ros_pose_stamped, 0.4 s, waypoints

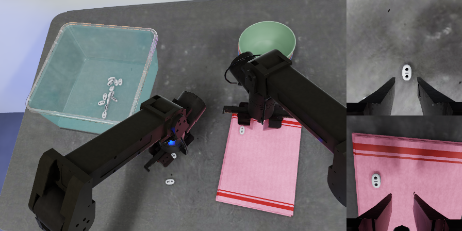R 388 -76 54, -1 0 -100, -11 -99 0, 24. L 327 142 41, 13 16 -98, 75 -66 -1, 24. Camera 2 -7 844, 47 17 -87, 7 -99 -15
right_pose: {position: {x: 0.3877, y: -0.0756, z: 0.0540}, orientation: {x: -0.998, y: 0.057, z: 0.006, w: 0.000}}
right_gripper: {position: 0.0244}
left_pose: {position: {x: 0.3268, y: 0.1421, z: 0.0408}, orientation: {x: -0.905, y: -0.412, z: -0.092, w: 0.047}}
left_gripper: {position: 0.0245}

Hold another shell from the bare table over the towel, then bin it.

right_pose: {position: {x: 0.3872, y: -0.0762, z: 0.0537}, orientation: {x: -0.998, y: 0.057, z: 0.007, w: -0.002}}
right_gripper: {position: 0.0255}
left_pose: {position: {x: 0.3304, y: 0.1448, z: 0.0152}, orientation: {x: -0.907, y: -0.409, z: -0.091, w: 0.044}}
left_gripper: {position: 0.0259}
